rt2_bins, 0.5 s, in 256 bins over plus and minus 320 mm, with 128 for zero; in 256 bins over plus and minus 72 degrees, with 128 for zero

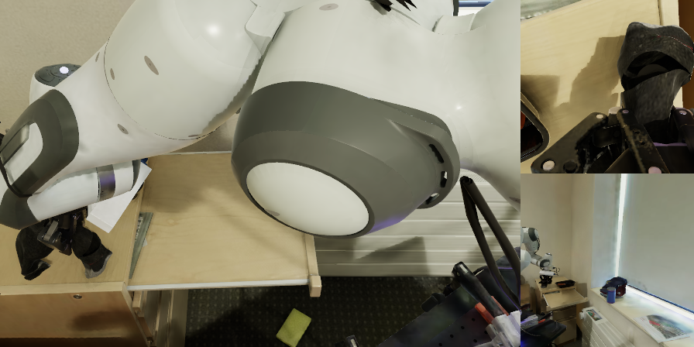R 593 421 64, 5 26 -96, -68 71 16, 29. Camera 48 376 741, 56 -35 -75, -53 -85 0

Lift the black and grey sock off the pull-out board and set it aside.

0 128 128 121 128 128 128 255
